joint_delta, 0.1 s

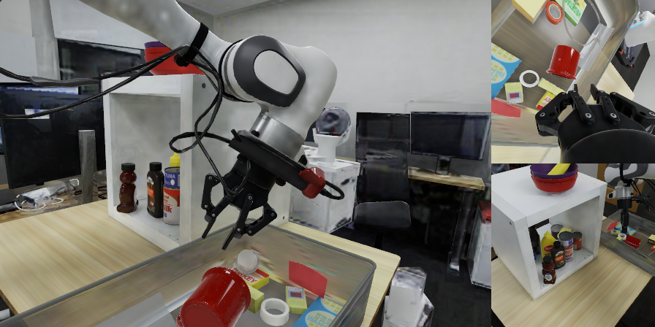R joints -30 34 -4 -84 5 89 -69, 488 -300 137, -37 31 -87, -47 75 47, 36. Camera 131 -598 360, 81 56 -20, 58 -81 5

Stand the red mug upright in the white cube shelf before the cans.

R498558509556492464479499
